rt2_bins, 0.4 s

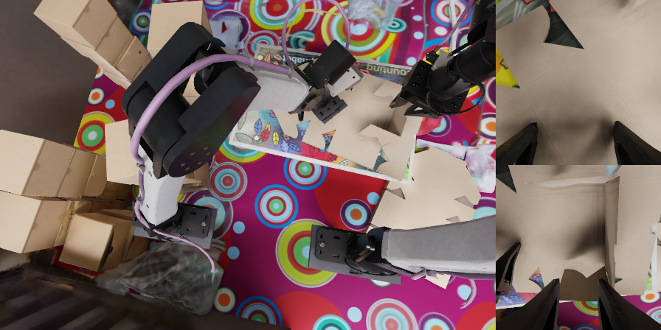R 327 -270 307, 4 9 -99, -37 -92 -10, 32. L 381 -132 211, 39 -45 -80, -75 -66 1, 63. Camera 62 2 756, 19 10 -98, 16 -98 -8

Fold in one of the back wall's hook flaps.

0 132 119 92 124 130 132 186 128 128 128 128 128 128 75
